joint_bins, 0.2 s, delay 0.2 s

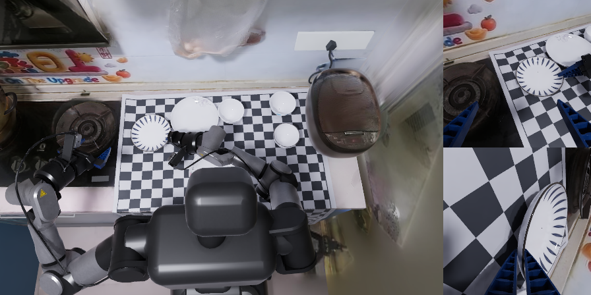R joints -52 -14 48 -81 135 -48 -6, 439 191 29, 32 69 -65, 28 59 76, 9. L joints 16 52 55 -121 -85 -77 -67, 345 413 231, 76 -32 -57, -37 -93 1, 101. Camera -46 -37 1206, 35 0 -94, -4 -100 -1

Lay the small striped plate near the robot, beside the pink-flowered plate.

127 113 120 95 124 105 141 0 128 128 128 128 128 128 128 255
